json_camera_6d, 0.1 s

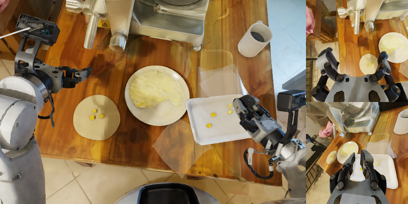R 221 -2 598, -46 -72 53, 83 -13 55, 15. L -216 -96 565, 10 -50 86, 97 26 4, 120. Camera 698, 11 -36 -93
{"right": {"position": [0.221, -0.002, 0.598], "rotation": [0.323, -0.686, -0.652, 0.828, -0.128, 0.545], "gripper": 0.015}, "left": {"position": [-0.216, -0.096, 0.565], "rotation": [0.240, -0.824, -0.513, 0.965, 0.259, 0.036], "gripper": 0.120}}

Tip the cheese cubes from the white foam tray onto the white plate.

{"right": {"position": [0.245, 0.014, 0.607], "rotation": [0.343, -0.741, -0.578, 0.807, -0.083, 0.584], "gripper": 0.015}, "left": {"position": [-0.216, -0.096, 0.565], "rotation": [0.240, -0.824, -0.513, 0.965, 0.259, 0.036], "gripper": 0.120}}
